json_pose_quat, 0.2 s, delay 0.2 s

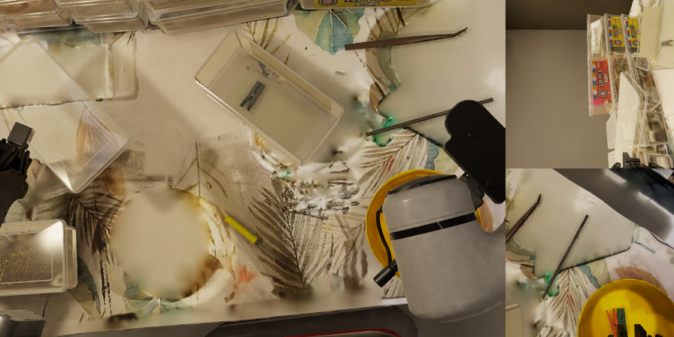R 192 -155 53, 8 -11 -99, -81 -59 0, 16. L 331 247 140, 88 -48 -3, -3 1 -100, 2. Camera 146 -45 856, 16 8 -98, -11 -99 -10
{"right": {"position": [0.192, -0.155, 0.053], "rotation": [0.031, 0.891, -0.450, 0.060], "gripper": 0.016}, "left": {"position": [0.331, 0.247, 0.140], "rotation": [0.354, -0.365, 0.617, -0.600], "gripper": 0.002}}

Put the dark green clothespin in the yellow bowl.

{"right": {"position": [0.223, -0.130, 0.085], "rotation": [0.035, 0.898, -0.434, 0.063], "gripper": 0.017}, "left": {"gripper": 0.000}}
